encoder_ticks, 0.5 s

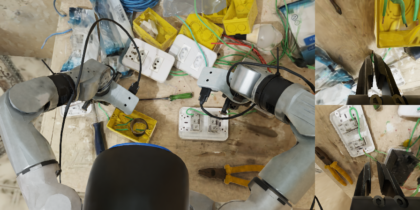R joints -102 -58 109 -2 65 52 35, 280 -170 92, -1 0 -100, 94 -34 -1, 12. L joints -90 48 -114 8 -23 18 -49, 291 138 12, -1 0 -100, -91 40 1, 3. Camera 17 -15 883, 30 2 -95, 7 -100 0
883,1392,3288,2022,2785,2641,2445,12,1019,2598,749,2137,1788,2257,1488,3

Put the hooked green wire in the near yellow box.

883,1392,3288,2022,2785,2641,2445,11,1024,2576,752,2244,1794,2183,1455,0
